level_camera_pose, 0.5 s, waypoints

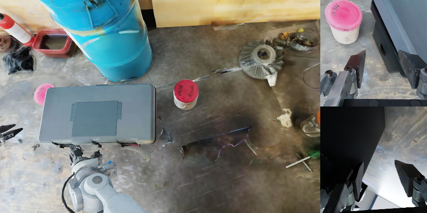R -431 738 52, -67 60 43, -10 51 -86, 45. L -571 612 121, 42 71 57, 90 -25 -36, 45. Camera 837, -10 95 29, 99 10 0
R392685263433560543490551414045 L357653280542571557590475464045

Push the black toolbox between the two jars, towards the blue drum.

R393682274436559550485554417046 L357653280542571557590475464046
